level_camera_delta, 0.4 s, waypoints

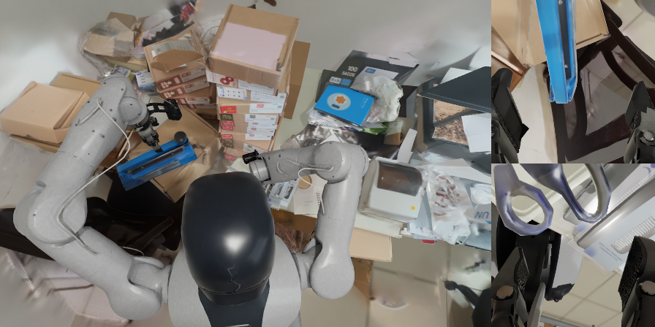R 53 1157 341, -2 100 8, 95 -1 33, 80. L -315 829 401, 3 100 2, 44 1 -90, 85. Camera 1273, -1 94 35, 100 1 0

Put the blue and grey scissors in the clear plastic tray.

R540420470501500501501 L501500500500500498501
